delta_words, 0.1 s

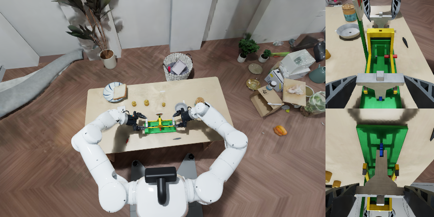R 85 1167 469, -71 70 -5, 7 0 -100, 65. L -125 1168 454, 81 58 6, 7 1 -100, 65. Camera 1289, 0 90 44, 100 0 0

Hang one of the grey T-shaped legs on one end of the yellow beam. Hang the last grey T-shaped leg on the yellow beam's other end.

R down 5 tipaway 0 close 3 L left 1 down 5 tipright 1 close 4
